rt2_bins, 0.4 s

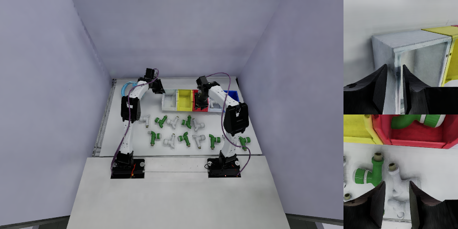R 367 -169 115, 24 9 -97, 0 -100 -9, 34. L 551 95 79, 45 -49 -74, -3 -84 54, 22. Camera -197 32 965, 52 -1 -86, -1 -100 0

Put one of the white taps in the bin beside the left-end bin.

0 87 133 120 119 126 151 153 128 128 128 128 128 128 249
